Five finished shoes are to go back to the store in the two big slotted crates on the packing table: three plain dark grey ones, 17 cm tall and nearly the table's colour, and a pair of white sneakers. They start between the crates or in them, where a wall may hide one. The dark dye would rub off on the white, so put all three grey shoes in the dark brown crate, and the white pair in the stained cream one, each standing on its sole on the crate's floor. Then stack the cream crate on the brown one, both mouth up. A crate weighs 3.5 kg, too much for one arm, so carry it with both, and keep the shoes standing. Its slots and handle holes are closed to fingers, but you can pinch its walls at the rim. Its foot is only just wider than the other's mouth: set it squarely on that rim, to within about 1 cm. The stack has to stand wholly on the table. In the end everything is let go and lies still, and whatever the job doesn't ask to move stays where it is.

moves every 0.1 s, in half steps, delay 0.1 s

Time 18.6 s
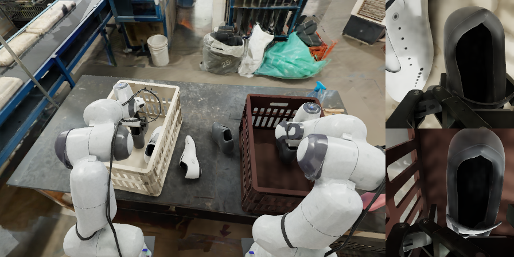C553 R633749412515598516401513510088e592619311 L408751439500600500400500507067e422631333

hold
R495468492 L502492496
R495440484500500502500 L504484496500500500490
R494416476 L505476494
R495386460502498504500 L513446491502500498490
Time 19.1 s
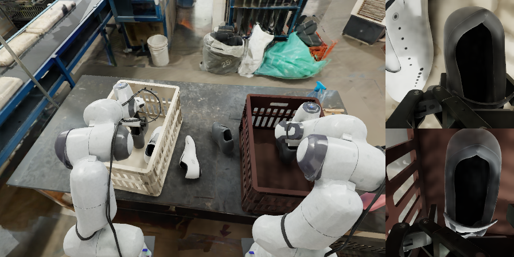C553 R632747412515597516401514510088e591618309 L408751439500600500400500507067e422631333

R493368446503498508500 L519416488504500498490
R496360432505494508500 L527374486508500495490
R497358422505494508500 L531342483512498495490
R499362416505494508500 L532326479514498495490
R499368414507494509500 L534322473514496495490
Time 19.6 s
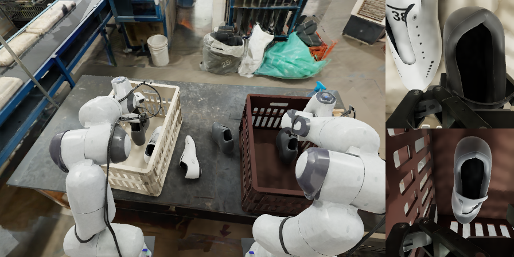C553 R633724404514597518401512510088e583612294 L412738439502600502400502509067e422626327

R504376407507492509500 L536328471512496495490
R508384403507492509500 L536334471512494495490
R509390397509492509500 L536340473512494495490
R509396395509492509500 L536342477512494495490
R507400391511492511500 L536342479511494493490
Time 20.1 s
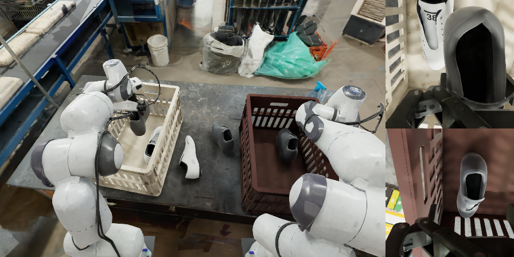C553 R637702388511597519401510509088e573609275 L418710435506600508401505510067e422617313

R506404389511492511500 L536338481513494493490
R504406387511490511500 L543338482513494493490
R504410387513490511500 L550340480514494495490
R504412387513490511500 L564348474513494493490
R504414387513490511500 L576356469513494493490
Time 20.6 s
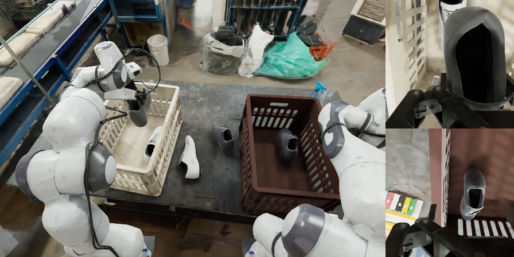C553 R642686367508597521401507508088e564611257 L425685430510599513401508511067e422613301

R504416387515490509500 L591372462513494493490
R506416389515488509500 L601384457511494493490
R502430409513488507500 L589412460510492495490
R500444434510490505500 L567436468508492497490
R500456456508490503500 L544456478506492497490
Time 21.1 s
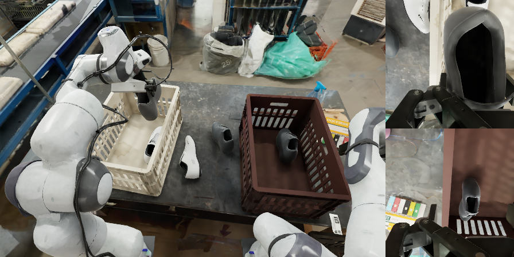C553 R645673346504597526400502506088e557616245 L443666423513597518401511512067e423610292

R502466472506490503500 L525468484504492500490
R502472478504490502500 L517474486504492500490
R504472482504492502500 L513474487504492500490
R502472482504492502500 L513470487506492499490
R502472480504492502500 L513470487506492499490
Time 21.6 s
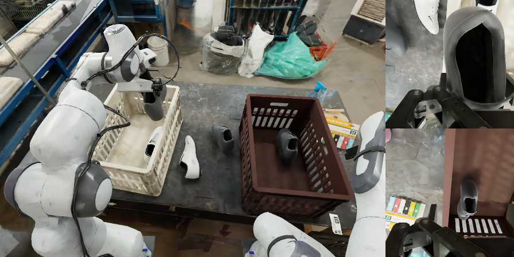C553 R645670341502596527400501506088e556618241 L449664421514597518401512512067e424610290

R502472478506490499500 L513468485506492501490
R502472480506490499500 L511470485506494501490
R501476484506490499500 L507472487504494502490
R499478488504492500500 L499474492504492502490
R499482492504492500500 L495474494504492502490
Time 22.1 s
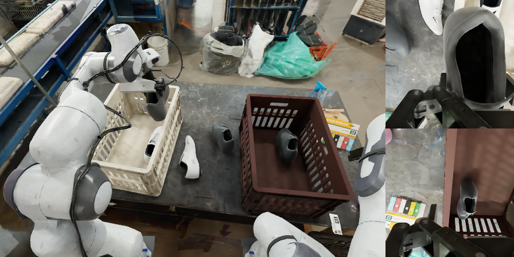C553 R646668338501596528400500505088e555618241 L452663419514597518402512512067e424610289

R499482494504492500500 L494474497506492501490
R499482494504492500500 L494474497506492501490
R499482494504492500500 L494474497506492501490
R499484494504494500500 L494476499506494501490
R498488498 L492484499504496502490
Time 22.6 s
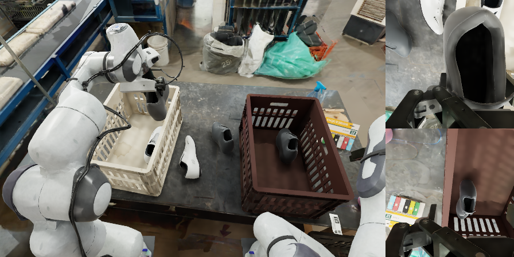C553 R646667337501596529400500503088e555619240 L452661419515597519401513510067e424609288

R496494500 L492492501
R496500502 L494502503
R496502504 L496508504
R496502504 L498508504
R496502504 L501504506
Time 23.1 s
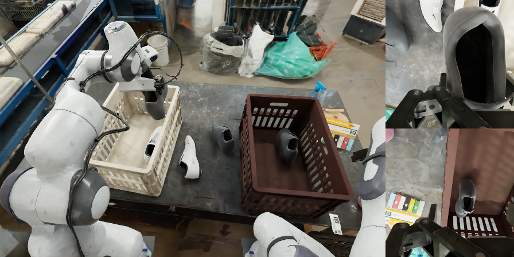C553 R646665337501596529400501502088e555619240 L451660418513597520401512509067e423609286

R496502504 L501502506
R497502506 L501500508
R497502506 L501500506
R498502504 L501500506
R498504504 L500500504
R500504502 L500500504
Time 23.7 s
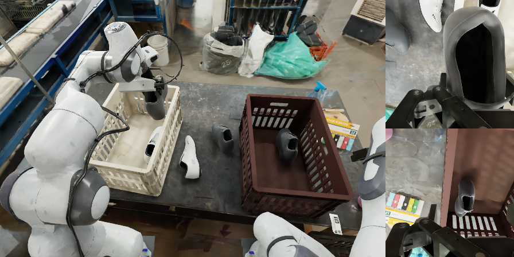C553 R645665337501595530400500502088e555619240 L451660418513597521401512509067e423609286

L500502504
L500502504
L500502504
hold
hold
hold
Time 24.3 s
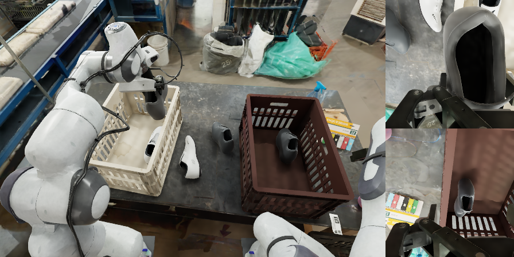C553 R645666337501595530400500502088e555619240 L451660419513597521401512509067e423609287

hold
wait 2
L527494490
L554490477
L577488465
L591488456
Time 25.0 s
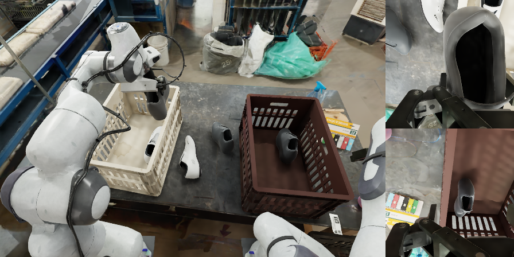C553 R645666337501595530400500502088e555619240 L455660418514597520401512510067e424609287

L592490448
L586490444
L579492443
L577496441
L573498439
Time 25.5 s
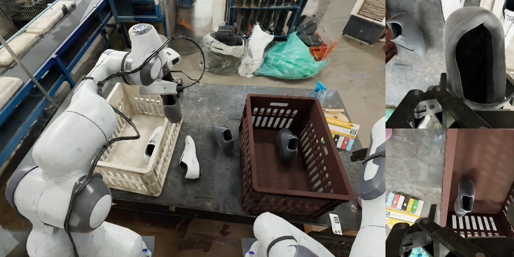C553 R645666337501595530400500502088e555619240 L475659411514597520401512511067e426609285

L575502437502498502490
L575502437
L573502437
L575502439
L573500441
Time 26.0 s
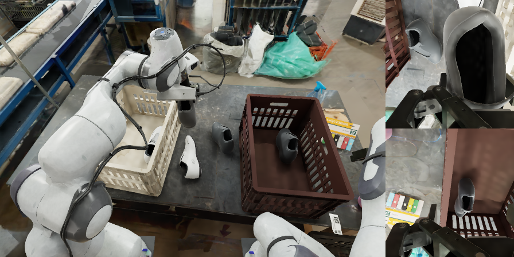C553 R645666337501595530400500502088e555619240 L490659404514597520401512511067e427609284

L571502444
L573500443
L576500445
L574500449
L576500453
